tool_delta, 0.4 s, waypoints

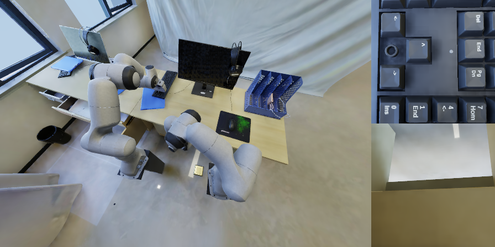R 28 1019 460, 54 31 78, -83 3 56, 0. L -289 823 815, -1 100 5, 96 2 -29, 0. Camera 867, 0 88 47, 100 0 0

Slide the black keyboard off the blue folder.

R497508512498494486500 L412517510497495491500
